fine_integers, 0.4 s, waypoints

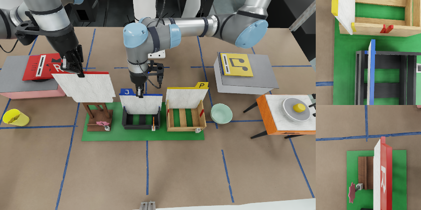R 511 -233 353, 20 0 -98, -98 4 -20, 5. L 512 -26 180, 17 -1 -99, 98 -4 17, 5. Camera 853 14 801, -42 6 -91, 5 100 4
51079,-23340,35260,-20747,21598,-2112,489,51209,-2595,17974,21786,20816,1797,487

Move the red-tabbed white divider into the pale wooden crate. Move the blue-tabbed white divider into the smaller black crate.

51097,-23433,35223,-20739,21548,-2189,24,51185,-2596,18144,21784,20798,1934,2224
